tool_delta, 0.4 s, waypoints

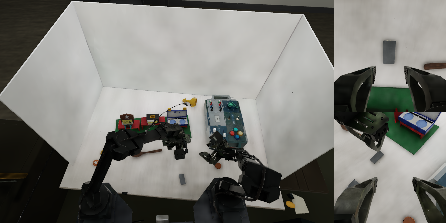R 203 927 402, -57 70 42, 68 11 73, 65. L 56 987 437, 2 100 1, -99 2 -11, 47. Camera 1059, 0 82 57, 100 -1 0

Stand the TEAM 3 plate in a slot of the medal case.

R491500501500497502501 L509500516497501503499
